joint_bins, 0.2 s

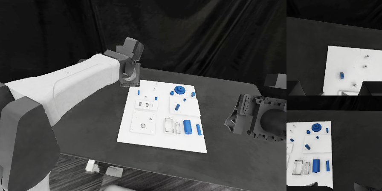R joints 1 73 71 -43 0 0, 332 -246 216, 70 0 -71, 1 -100 1, 74. L joints -16 119 101 -34 -13 -20, 506 131 119, 64 5 -76, 13 -99 5, 34. Camera 128 34 548, 61 6 -79, 17 -98 5

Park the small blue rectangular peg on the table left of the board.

128 128 128 128 128 128 255 125 159 166 117 125 119 118
